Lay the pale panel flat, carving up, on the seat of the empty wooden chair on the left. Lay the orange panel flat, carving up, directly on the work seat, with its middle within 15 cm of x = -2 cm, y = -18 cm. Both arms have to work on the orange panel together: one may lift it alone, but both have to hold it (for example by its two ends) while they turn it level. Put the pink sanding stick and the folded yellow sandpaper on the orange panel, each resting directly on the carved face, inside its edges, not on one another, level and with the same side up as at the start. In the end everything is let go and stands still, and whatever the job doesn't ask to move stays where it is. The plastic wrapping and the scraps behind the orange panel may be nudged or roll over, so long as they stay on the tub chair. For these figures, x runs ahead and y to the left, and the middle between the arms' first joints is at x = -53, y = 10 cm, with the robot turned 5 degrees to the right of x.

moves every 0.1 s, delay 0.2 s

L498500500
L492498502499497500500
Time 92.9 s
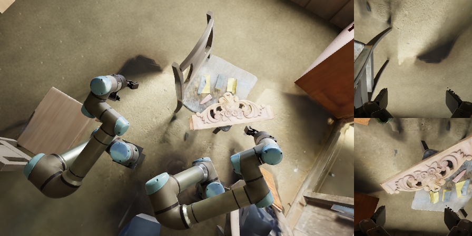C577 R602778302517588545408498538088 L433778370516588545406499535088

L482496503499494500500
L472494505498491500500
L463493504497488500500
L454492504496486500500
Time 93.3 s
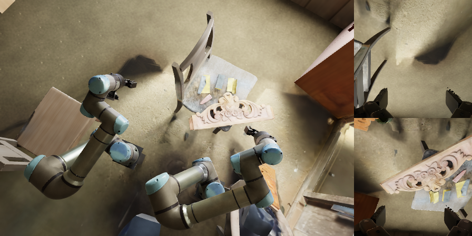C577 R602778302517588545408498538088 L428777371514588545404500529088

L446490502496483500500
L439489499495481500500
L433487495495478499500
L428487489494476498500
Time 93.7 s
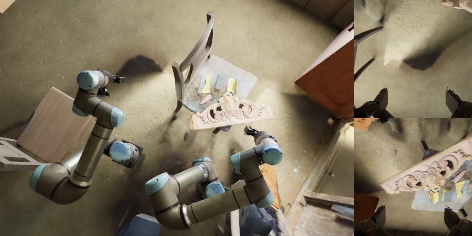C577 R602778302517588545408498538088 L409774372504591542400500509088

L424487483495475498500
L421486476494474497500
L420486469495473496500
L420485461494473496500
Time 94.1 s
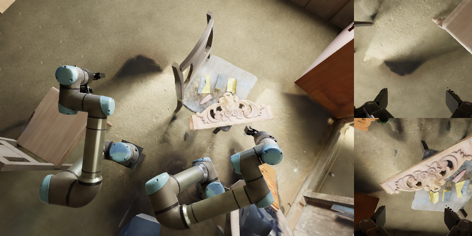C577 R602778302517588545408498538088 L381769368494593535403502478088

L423486453495472496500
L426486447495472495500
L430487440496471494500
L436487435497472494500
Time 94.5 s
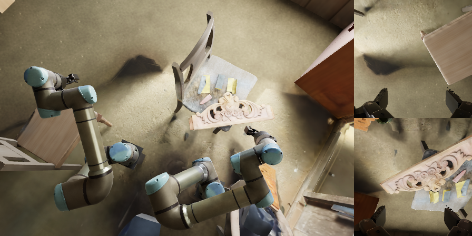C577 R602778302517588545408498538088 L352764352488596526417505445088

L443487430498472494500
L450487428498473494500
L458488427498474493500
L465489427499475494500
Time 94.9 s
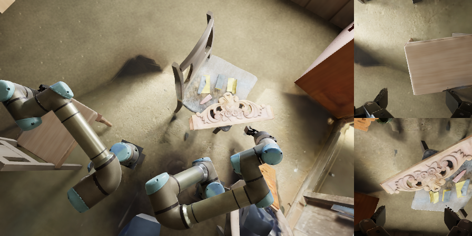C577 R602778302517588545408498538088 L329759328488598518442508419088

L472491429500476494500
L478491433500478495500
L484492439500480495500
L489493445501483496500
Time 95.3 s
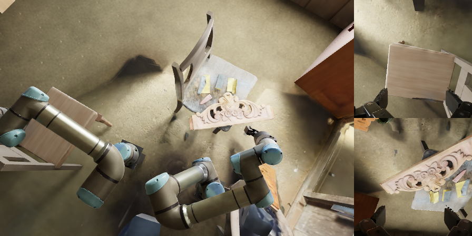C577 R602778302517588545408498538088 L317755303491599513471510405088

L493495453501486497500
L496496462501489497500
L498497473500492498500
L499498483500495499500
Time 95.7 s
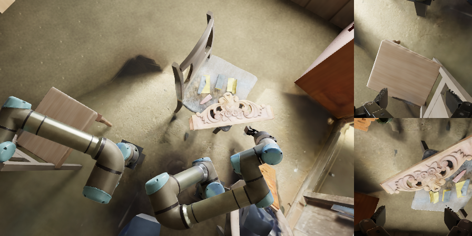C577 R602778302517588545408498538088 L313753285493599512490512401088

L499499493
L499499498
hold
hold
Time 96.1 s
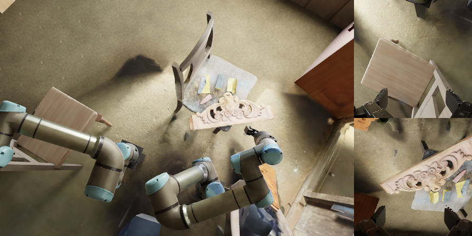C577 R602778302517588545408498538088 L313752281493599512494512401088

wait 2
R501502501500500501500
R504508504499498504500
R509517508498496508500
R514526513497494512500
R518533516498494516500
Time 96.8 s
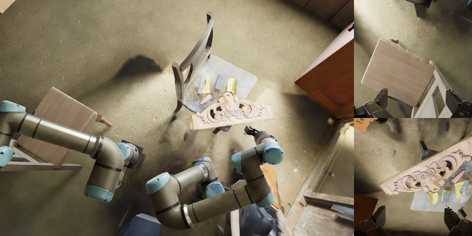C577 R603781303512589545407494536088 L313752281493599512494512401088

R520540518498493520500
R521546519499492523500
R522552520499491525500
R522556521501492527500
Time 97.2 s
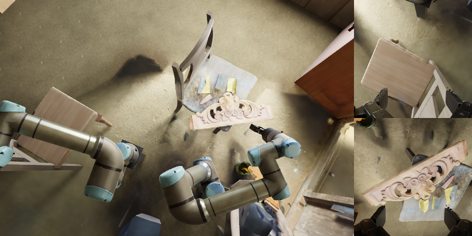C577 R610795309487589543408473528088 L313752281493599512494512401088

R522559520503493529500
R521561520505495531500
R520563518506496531500
R519564517507499531500
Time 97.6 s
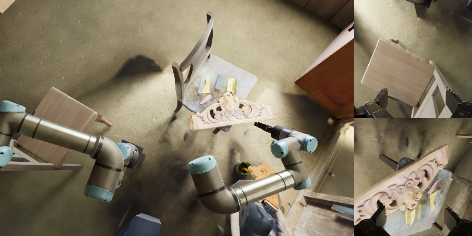C577 R618816316452576544422440518088 L313752281493599512494512401088

R518565515507501530500
R517565514508503530500
R514564512508505528500
R512562510507507527500
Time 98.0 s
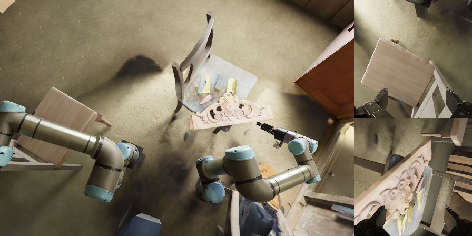C577 R625840322428547550450414510088 L313752281493599512494512401088

R510559508506508524500
R508556507505508522500
R506551505505508519500
R504545504504508516500
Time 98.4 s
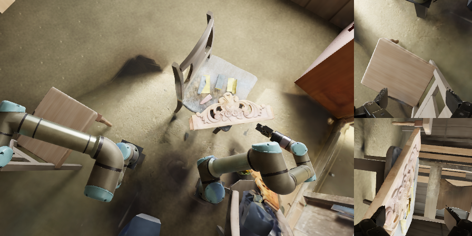C577 R629862325423518561480402504088 L313752281493599512494512401088

R503537503503507513500
R501528502501505509500
R501518501501503506500
R500508500
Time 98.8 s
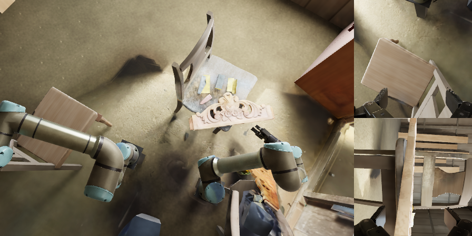C577 R630876327427502568498400500088 L313752281493599512494512401088

R501502500
hold
hold
hold
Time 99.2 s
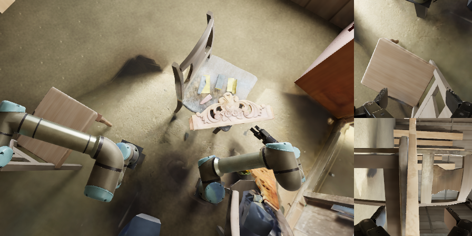C577 R630878327427500569500400500088 L313752281493599512494512401088

R484501516
R452502544
R437502554
R459500534
R487500510
hold
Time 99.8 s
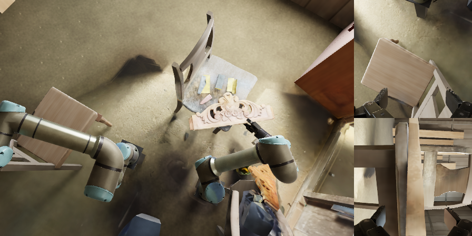C577 R614879342428499569501400500088 L313752281493599512494512401088

hold
hold
R500499500500500499460
R500499500500500499460
R500499500500500500460
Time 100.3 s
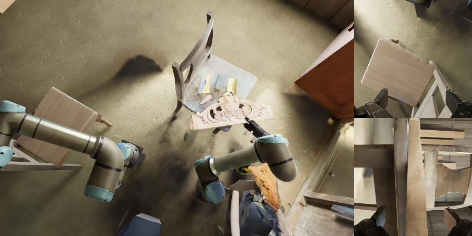C577 R614879342428500569500400500088 L313752281493599512494512401088

R500500500500500500460
R500501500500500500460
R500501500500500500460
R500500500500500500465
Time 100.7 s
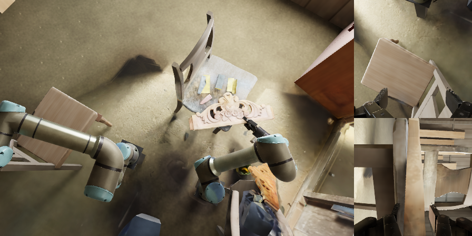C577 R614879342428500569500400500036 L313752281493599512494512401088

R500500500500500500476
R500501500500500500476
R500500500500500500476
hold
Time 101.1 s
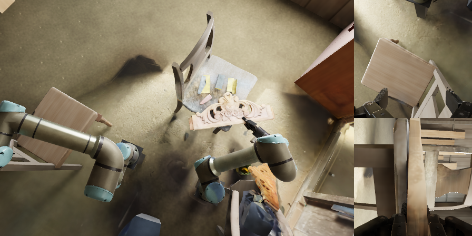C577 R614879342428500569500400500025 L313752281493599512494512401088

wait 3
R500494500
R500488500
R499473501
R498463501
R492451503500499500490
R487447504500498500490
R482443505
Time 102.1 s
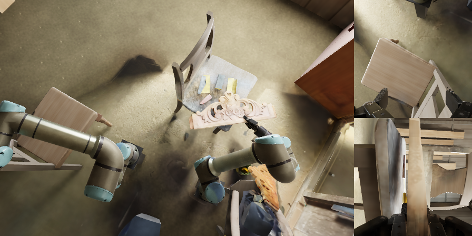C577 R613867342427500569500400500025 L313752281493599512494512401088

R481442506500498500490
R479441506500498500490
R479441507499497500490
R479441506499497500490
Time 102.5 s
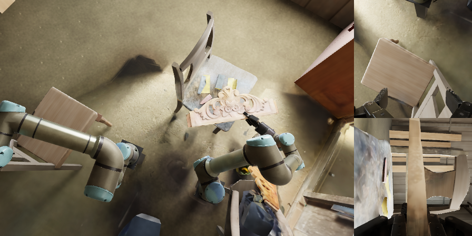C577 R606846344425500567500400500025 L313752281493599512494512401088

R480441507
R479441506500498500490
R480441507500498500490
R479441506500497500490
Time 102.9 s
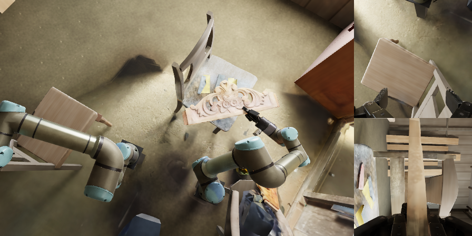C577 R599825347423500564500400501025 L313752281493599512494512401088

R480442507500497500490
R479442506
R479441506500498500490
R479440506500498500490
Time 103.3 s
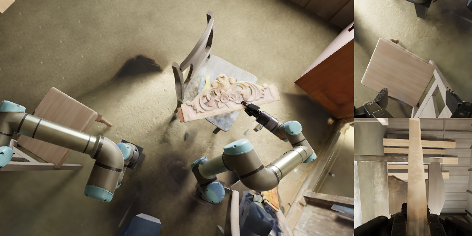C577 R592804350421500561500400501025 L313752281493599512494512401088

R479441506500497500490
R479442506
R479442506500497500490
R479441507
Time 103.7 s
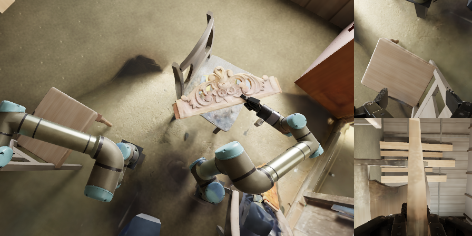C577 R584783352419500559500400501025 L313752281493599512494512401088

R479441506500497500490
R479441506
R479441506500497500490
R479441506
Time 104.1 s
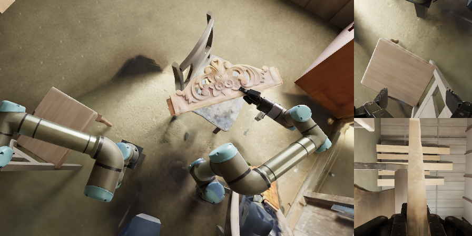C577 R577761355417500556500400501025 L313752281493599512494512401088

R478442506500497500490
R482451506
R485459505500498500490
R493478503
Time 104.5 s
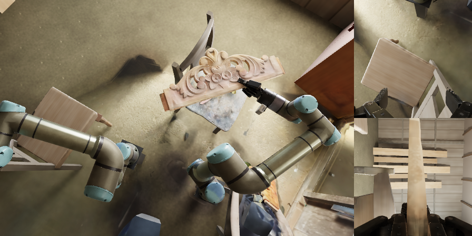C577 R569740357416500554500400500025 L313752281493599512494512401088

R497491501
hold
hold
hold
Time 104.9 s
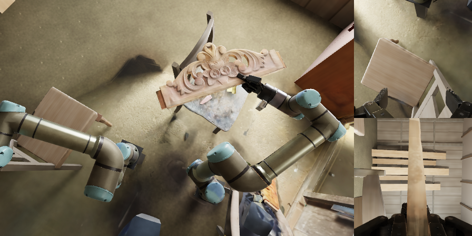C577 R567735358415500553500400500025 L313752281493599512494512401088

hold
R497500503
R488499511
R473499523
R458499535
R442499543
R427499548501500501490
R412499550
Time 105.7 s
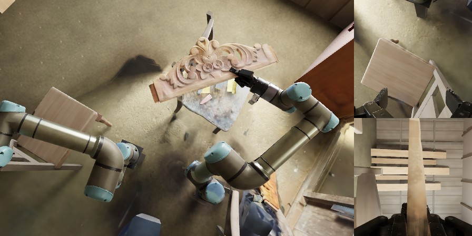C577 R554734369415500553500400500025 L313752281493599512494512401088

R398500548
R385500542
R375501533
R369502523500501500490
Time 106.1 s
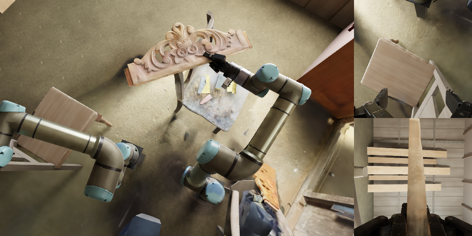C577 R519734388416499553501400500025 L313752281493599512494512401088

R363502510
R363503498
R366503485
R374504475
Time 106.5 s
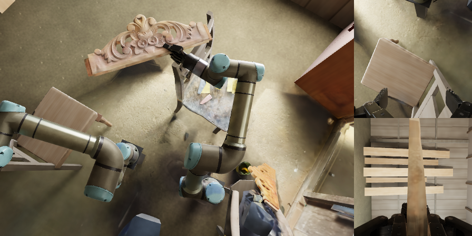C577 R470735395416499554501400500025 L313752281493599512494512401088

R384504466
R397504462
R412503461
R430502464500501499490
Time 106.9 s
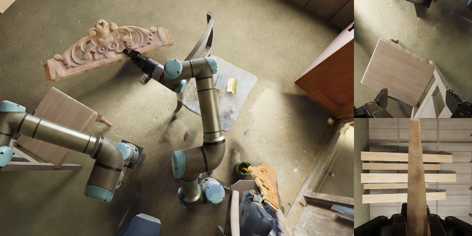C577 R426737386416500554501400500024 L313752281493599512494512401088

R449502471
R469500482
R487499492
R497497498
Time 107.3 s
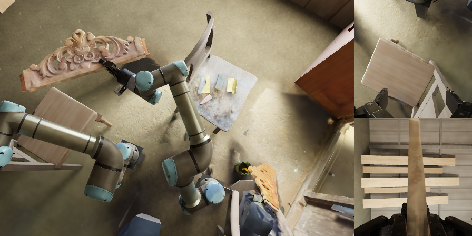C577 R404739376416501555499400501024 L313752281493599512494512401088

R500498500
R500496500
R500496500
R500496500
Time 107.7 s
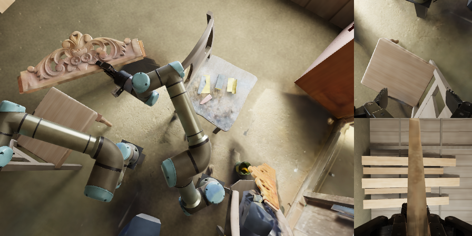C577 R404739375417501555499400501024 L313752281493599512494512401088

R500496500
R500497500
R500498500
hold
hold
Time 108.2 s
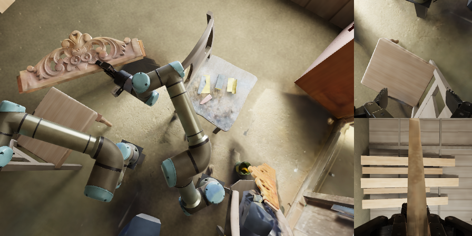C577 R404739375417501555500400501024 L313752281493599512494512401088

hold
R496504502500499501490
R485518507501497501490
R469542515500494502490
R452569520500491502490
R441589521500489503490
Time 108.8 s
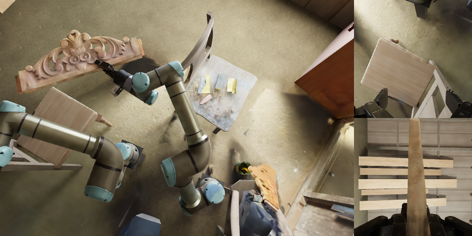C577 R399743378415498552501400499024 L313752281493599512494512401088

R434607516500487504490
R431624509500486504490
R431636498500485504490
R457591495500490502490
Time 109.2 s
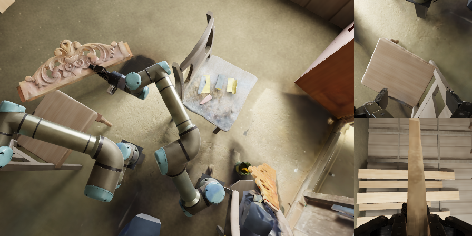C577 R377779385408493538507400498024 L313752281493599512494512401088

R462594488500490502490
R462607480501489502490
R466596480500490501490
R472593474499490501477
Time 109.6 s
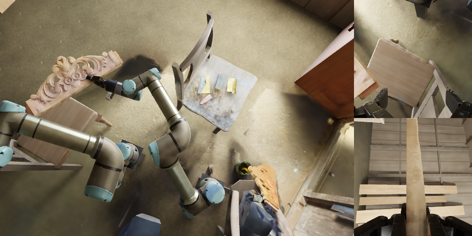C577 R360817382404489524510401498024 L313752281493599512494512401088

R476596469500490502476
R473625455500488502476
R481605456500490501490
R489579465500492501490
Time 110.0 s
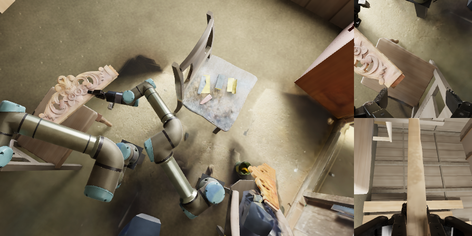C577 R349853371401487511513401499024 L313752281493599512494512401088

R494551477499495500490
R498524489
R500509497
R500504499
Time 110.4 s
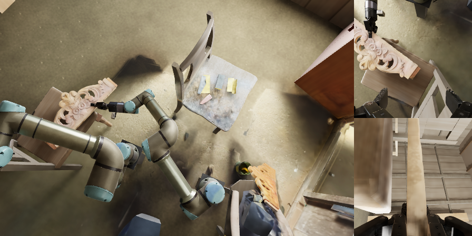C577 R346874362401486504514401499024 L313752281493599512494512401088

R500503499
R500504499
R500503499
R500503499
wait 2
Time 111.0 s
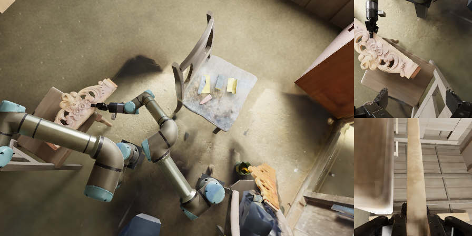C577 R346875361401486504514401500024 L313752281493599512494512401088

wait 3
R500503501
R499510501500500496490
R499518502500500492490
R500521501501500490490
R501520500501500491490
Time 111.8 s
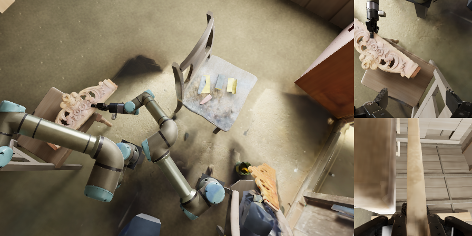C577 R345878361400491504509400500024 L313752281493599512494512401088

R501514500501500493490
R501506500500499497490
hold
hold
